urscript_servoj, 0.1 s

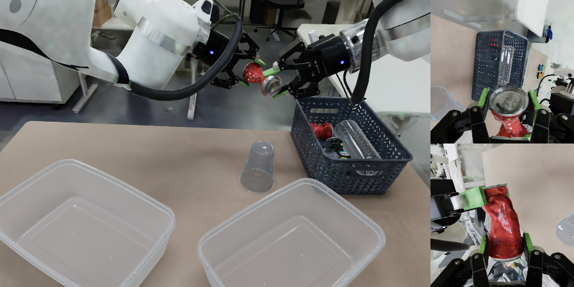R joints 17 1 -10 -117 65 110 -19, 546 -136 268, 0 86 -50, -1 -50 -86, 50. L joints -44 17 10 -97 -72 147 3, 609 -102 263, 27 -82 -50, 11 -49 86, 53. Camera -83 20 573, 79 -5 -61, -1 -100 6
servoj([0.2971, 0.0191, -0.1832, -2.0335, 1.1385, 1.9146, -0.3359]) # right
rq_move(102) # right
servoj([-0.7749, 0.3028, 0.1750, -1.7003, -1.2601, 2.5594, 0.0565]) # left
rq_move(95) # left

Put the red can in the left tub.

rq_move(226) # right
servoj([-0.7747, 0.3021, 0.1750, -1.7016, -1.2615, 2.5591, 0.0566]) # left
rq_move(217) # left
